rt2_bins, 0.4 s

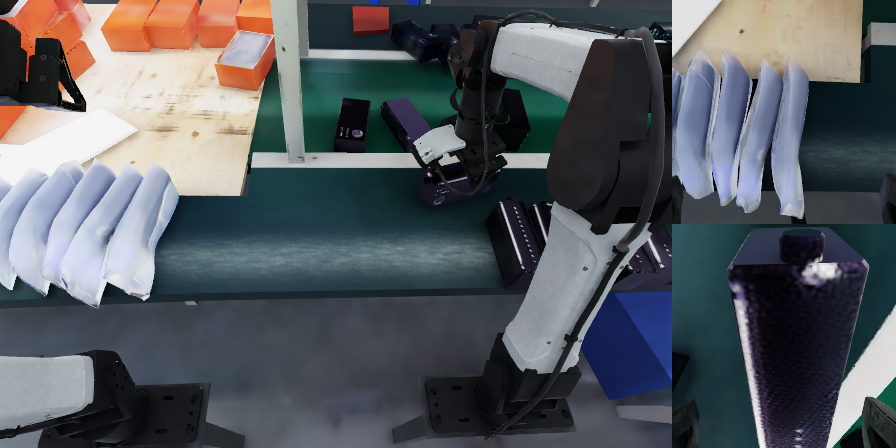R 390 -283 92, 6 -20 -98, 96 28 1, 81. L 277 311 313, 48 2 -88, 3 -100 0, 98. Camera -64 -7 563, 57 -5 -82, -4 -100 3

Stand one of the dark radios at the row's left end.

0 128 127 128 128 129 128 45 128 128 128 128 128 128 0
